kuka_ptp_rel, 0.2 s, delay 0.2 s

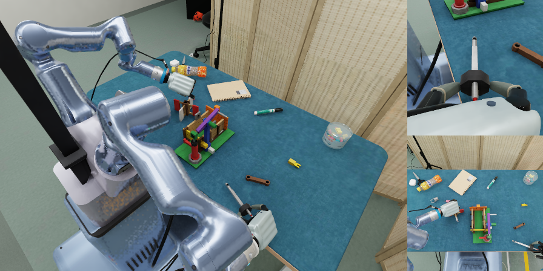R joints -9 -84 5 -62 -100 71 52, 211 -393 51, 29 78 -55, 94 -35 -1, 39, tips -6 66 134, -4 128 142, -12 86 85, -30 85 81, -49 91 78. L joints -87 -105 76 -64 41 92 13, 471 147 92, 47 13 -87, 29 -96 2, 15, tips -8 75 133, -6 116 140, 5 86 86, 23 87 81, 41 93 79. Camera -130 -521 780, 49 47 -73, 68 -73 0

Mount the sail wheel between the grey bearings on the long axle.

R: PTP_REL {A1 3.83, A2 -0.20, A3 -7.39, A4 -0.17, A5 6.16, A6 4.23, A7 0.35}
R: GRIP(0.0)
L: GRIP(19.3)
